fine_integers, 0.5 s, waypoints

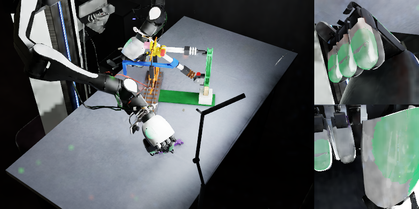R 551 -182 35, 17 47 -87, -93 37 2, 29, tips 33 99 73, 35 45 78, 22 75 8, 38 73 -4, 53 71 -16. L 187 157 49, -57 32 -76, -9 -94 -33, 33, tips 26 -103 79, 26 -43 81, 19 -74 16, 36 -73 4, 52 -73 -7. Camera 999 -866 1044, -40 59 -70, 83 56 0
55081,-18171,3492,-14997,22343,4225,2911,3344,9934,7290,3481,4549,7762,2174,7504,826,3809,7264,-436,5334,7077,-1611,18741,15744,4871,-26566,-162,8539,3300,2630,-10256,7948,2599,-4341,8142,1908,-7376,1603,3553,-7334,425,5177,-7321,-742

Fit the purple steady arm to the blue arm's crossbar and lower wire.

55338,-17374,1004,-15012,22264,4173,3434,3342,9909,7288,3481,4566,7756,2177,7505,830,3809,7264,-436,5333,7077,-1612,18620,15720,4873,-26536,-88,8574,3932,2641,-10184,7934,2599,-4342,8141,1908,-7376,1602,3552,-7334,424,5177,-7321,-742
